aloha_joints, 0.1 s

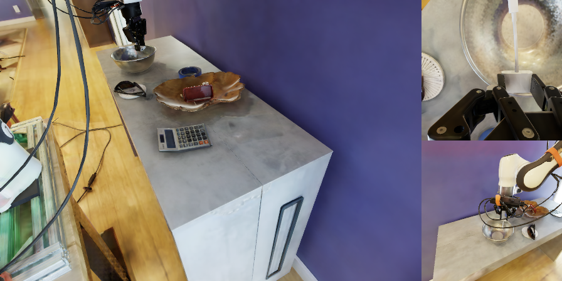R joints 37 38 8 -97 -7 136 99, 484 477 113, 0 2 -100, 76 65 1, 37. Camera 207 -534 437, 38 66 -65, 84 -54 -6
[0.650, 0.662, 0.138, -1.702, -0.127, 2.376, 1.733, 0.42]

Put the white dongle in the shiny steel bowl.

[0.679, 0.710, 0.128, -1.605, -0.135, 2.312, 1.769, 0.00]
